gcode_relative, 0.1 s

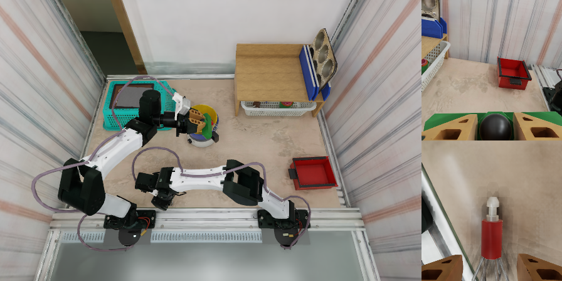R 73 169 31, 0 21 -98, 92 -38 -8, 35. L 283 11 280, 1 -99 -14, -98 -4 17, 22. Camera -168 -28 960, 48 1 -88, 0 -100 -1

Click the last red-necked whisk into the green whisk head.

T1 G91 G1 X0.1 Y-0.4 Z-2.5 A0.0 B0.0 C0.0 S33.7
T2 G91 G1 X0.0 Y0.0 Z0.0 A0.0 B0.0 C0.0 S0.0
